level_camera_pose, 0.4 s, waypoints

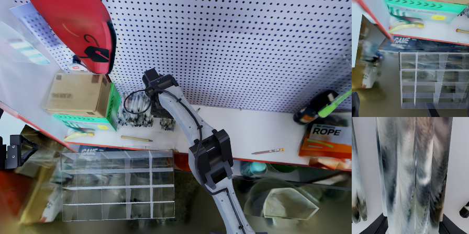R -40 647 367, 2 98 19, 99 0 -11, 39. L -396 408 138, -1 89 45, 100 -1 5, 98. Camera 706, 0 88 48, 100 0 0
R490662342502598519599500489039 L401602285499589545600499505098

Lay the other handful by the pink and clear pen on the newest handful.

R490666342502598519599500489000
